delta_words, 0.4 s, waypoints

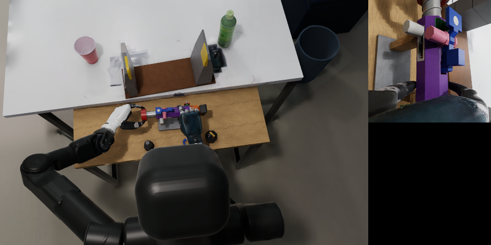R -37 1158 440, -55 59 59, -6 -73 68, 41, tips -19 92 158, -25 153 172, -25 101 110, -42 106 103, -57 111 98. L -180 1151 427, 84 53 12, -7 -11 99, 47, tips 7 87 166, 3 145 183, 26 102 112, 42 102 104, 58 110 101. Camera 1219, -1 95 33, 100 1 0

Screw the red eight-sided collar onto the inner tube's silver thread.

R right 0 close 41t500499500i500501500 L right 4 down 8 near 5 tipaway 26 tipleft 2 close 47
